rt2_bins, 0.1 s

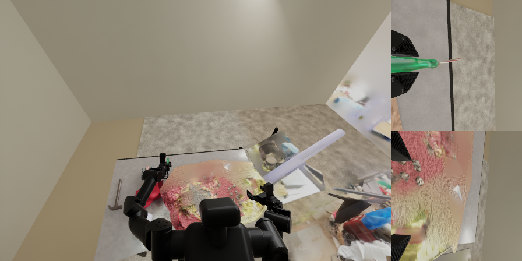R 369 -329 177, 77 24 -60, 28 -96 -2, 103. L 663 340 75, 73 -1 -69, 0 -100 2, 23. Camera -117 77 1276, 71 0 -71, -1 -100 -1

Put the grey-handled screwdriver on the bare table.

0 128 128 128 128 128 128 0 128 131 128 129 130 132 255
